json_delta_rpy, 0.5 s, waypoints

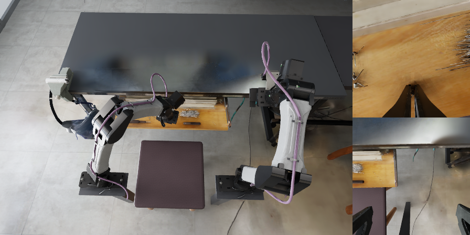R 275 -355 300, 46 -1 -89, 1 -100 2, 90. L 324 23 14, 27 -5 -96, -22 -98 -1, 4. Camera -160 -33 977, 46 2 -89, 3 -100 -1

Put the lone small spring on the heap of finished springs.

{"right": {"position": {"x": 0.0, "y": 0.0, "z": 0.1}}, "left": {"position": {"x": -0.9, "y": 42.5, "z": 34.9}, "rotation": {"roll": -2.6, "pitch": -10.6, "yaw": 0.0}, "grip": 0.00}}
